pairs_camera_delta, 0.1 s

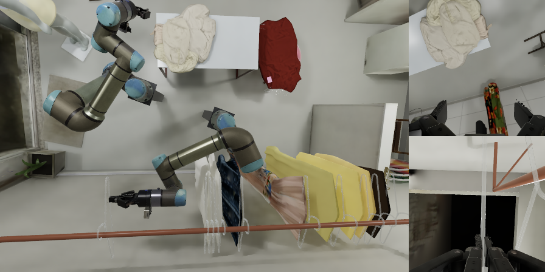R -404 278 931, -100 1 -8, 8 15 -98, 6. L -318 -624 1024, 12 -59 80, -92 -36 -13, 88. Camera 1910, 9 14 -99

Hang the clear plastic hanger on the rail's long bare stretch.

R: position x=+0 y=+17 z=+13 rotation rx=+0.0 ry=-0.1 rz=-0.2 grip=-6
